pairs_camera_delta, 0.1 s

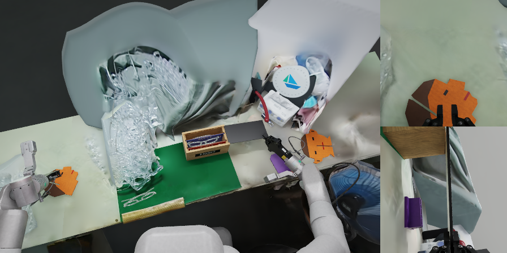R 323 43 1152, -67 -69 28, 10 -46 -88, 4. L -549 190 1077, -15 -4 99, 94 -30 13, 12. Camera 1133, -1 -44 -90

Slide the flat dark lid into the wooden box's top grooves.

R: position x=-4 y=-1 z=-5 rotation rx=+0.2 ry=+1.8 rz=-0.9 grip=-4 | L: grip=-1
